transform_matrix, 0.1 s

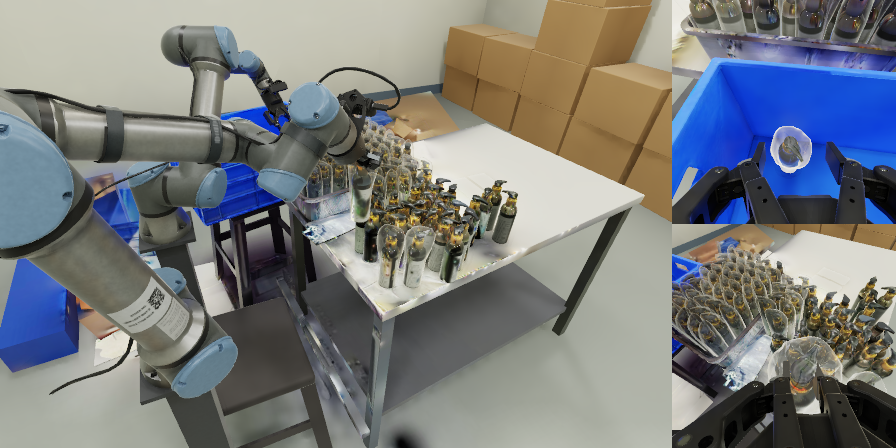R 488 -133 329, 55 47 -69, 65 -76 0, 23. L 526 659 103, 25 -67 -70, -94 -35 0, 64. Camera 122 -864 761, 30 74 -59, 93 -38 0
right matrix: 0.523 0.649 0.553 0.488 0.448 -0.761 0.469 -0.133 0.725 0.002 -0.688 0.329; gripper: 0.023
left matrix: 0.247 -0.937 0.246 0.526 -0.658 -0.348 -0.667 0.659 0.711 0.003 -0.703 0.103; gripper: 0.064

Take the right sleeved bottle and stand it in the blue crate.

right matrix: 0.471 0.723 0.505 0.478 0.494 -0.691 0.529 -0.082 0.731 0.000 -0.682 0.379; gripper: 0.000
left matrix: 0.247 -0.937 0.249 0.526 -0.661 -0.351 -0.664 0.656 0.709 -0.001 -0.705 0.184
